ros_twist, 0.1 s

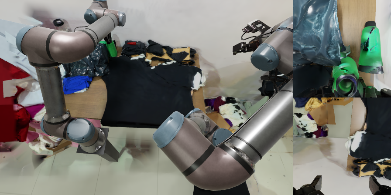R 371 -405 428, 48 0 -88, -1 100 -1, 87. L 701 354 159, -1 0 -100, 100 0 -1, 47. Camera -197 22 961, 48 2 -88, 7 -100 2

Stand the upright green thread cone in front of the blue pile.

right_twist: {linear: {x: 0.000, y: 0.000, z: 0.000}, angular: {x: 0.00, y: 0.00, z: 0.00}}
right_gripper: {position: 0.088}
left_twist: {linear: {x: -0.016, y: -0.006, z: 0.230}, angular: {x: 0.00, y: 0.00, z: 0.00}}
left_gripper: {position: 0.007}
